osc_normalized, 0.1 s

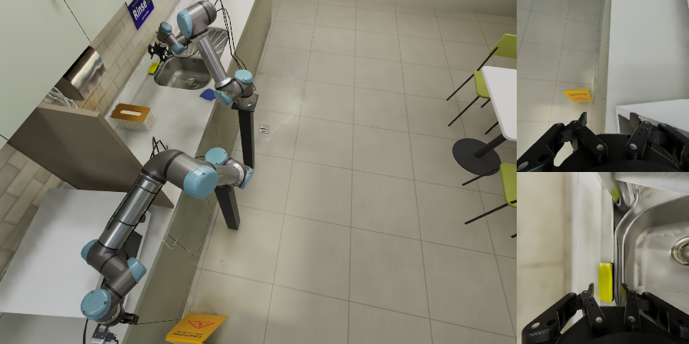R 714 -497 82, 53 1 -85, -85 -1 -53, 58. L 162 1066 169, 15 19 -97, 98 6 17, 88. Camera -353 928 1293, 10 -47 -87, -98 -21 0

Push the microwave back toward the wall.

[0.000, 0.000, 0.000, 0.000, 0.000, 0.000, -0.33, 0.003, 0.001, 0.000, 0.000, 0.000, 0.000, -1.00]
